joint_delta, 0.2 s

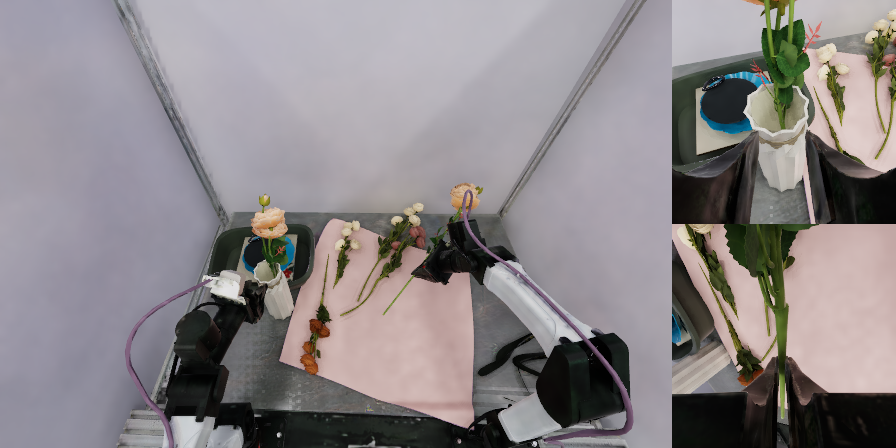R joints 12 94 77 -39 -13 53, 378 -148 162, 47 34 -81, -44 -71 -55, 5. L joints 2 31 34 -9 15 4, 271 271 271, 97 -23 -10, -23 -97 -2, 35. Camera -48 55 884, 64 4 -77, 3 -100 -2

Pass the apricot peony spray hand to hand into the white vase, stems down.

R525427455574429418495 L436577606432526466501
